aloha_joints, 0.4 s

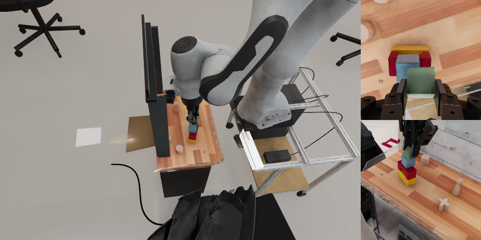R joints -28 -20 46 -171 31 145 -38, 268 51 127, -14 2 -99, -33 -94 3, 28. Camera 396 537 819, -8 -57 -82, -99 14 1
[-0.487, -0.347, 0.798, -2.984, 0.546, 2.525, -0.667, 0.32]

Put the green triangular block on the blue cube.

[-0.505, -0.256, 0.815, -2.961, 0.547, 2.578, -0.657, 0.00]
